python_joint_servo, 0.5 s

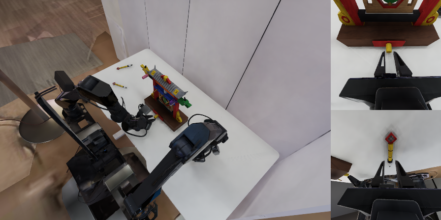R joints -3 137 -91 60 12 32, 330 -318 47, -26 20 -94, -60 -80 -1, 31. L joints -62 139 -61 -27 50 -44, 325 -9 31, 85 1 -53, 1 -100 0, 25. Camera 30 -471 900, 37 43 -82, 76 -65 0
right.servo_j([-0.060, 2.389, -1.585, 1.047, 0.204, 0.557])
right.gripper.move(0.031)
left.servo_j([-1.085, 2.434, -1.064, -0.478, 0.877, -0.777])
left.gripper.move(0.025)

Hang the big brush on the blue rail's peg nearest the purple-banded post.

right.servo_j([-0.034, 2.364, -1.424, 0.874, 0.180, 0.573])
right.gripper.move(0.029)
